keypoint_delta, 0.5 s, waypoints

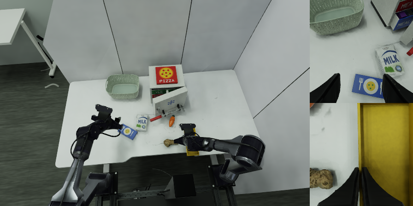R 156 994 307, -1 93 37, 100 0 4, 3. L -220 812 363, 22 75 62, 94 0 -34, 51. Camera 1038, -2 88 48, 100 2 0

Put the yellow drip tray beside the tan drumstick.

R493518492501499500492499501 L500500500496499502504500499
